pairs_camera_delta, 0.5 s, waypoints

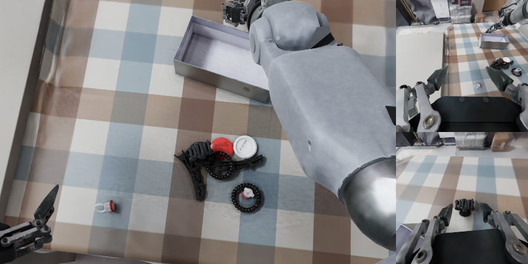R 94 -258 799, -9 -45 89, 99 -15 3, 59. L -235 65 547, 21 -60 77, 97 24 -8, 88. Camera 745, -1 -25 -97

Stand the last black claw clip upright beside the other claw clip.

R: position x=-1 y=-2 z=-46 rotation rx=+0.2 ry=+0.1 rz=-0.1 grip=-1
